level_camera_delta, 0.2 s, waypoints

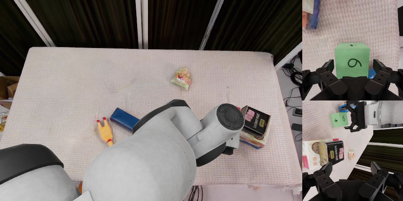R 451 600 184, -76 53 38, -47 -85 25, 85. L 189 785 144, -2 100 -1, -21 -2 -98, 85. Camera 852, 2 93 38, 100 -2 0

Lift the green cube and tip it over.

R500500500500500500501 L503519505502500497501
